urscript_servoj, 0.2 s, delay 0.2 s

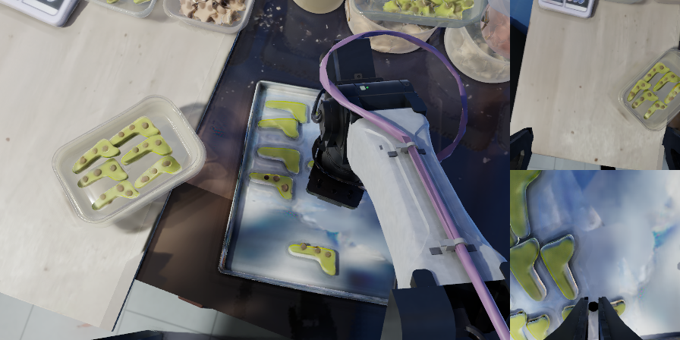R joints 17 115 80 -55 0 116, 353 -143 72, 1 -1 -100, -99 15 -1, 6. L joints 13 75 91 -78 5 11, 278 300 328, 47 2 -88, 2 -100 -1, 90. Camera 156 -74 756, 26 6 -96, 21 -98 0
servoj([0.2975, 1.9994, 1.4043, -0.9672, 0.0073, 2.0241]) # right
rq_move(237) # right
servoj([0.2351, 1.3050, 1.5796, -1.3629, 0.0921, 0.1899]) # left
rq_move(0) # left

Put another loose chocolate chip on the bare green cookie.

servoj([0.3991, 2.1465, 1.6424, -1.0749, 0.0003, 2.0308]) # right
rq_move(247) # right
